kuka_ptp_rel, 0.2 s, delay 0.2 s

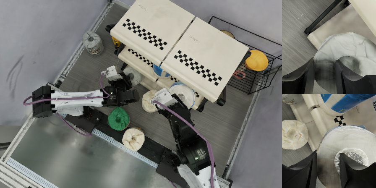R joints 51 67 84 -51 12 -24, 233 -90 339, 67 52 -54, 74 -51 43, 32. L joints -53 77 50 -43 -63 -91, 270 172 156, 80 42 -43, 58 -73 36, 31. Camera 70 -35 988, 19 10 -98, 47 -88 0

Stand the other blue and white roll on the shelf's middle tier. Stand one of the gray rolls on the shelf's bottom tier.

R: PTP_REL {A1 -0.10, A2 0.08, A3 -0.04, A4 -0.05, A5 -0.10, A6 0.04}
R: GRIP(0.0)
L: PTP_REL {A1 0.05, A2 0.02, A3 0.09, A4 -0.05, A5 0.11, A6 0.04}
L: GRIP(0.0)
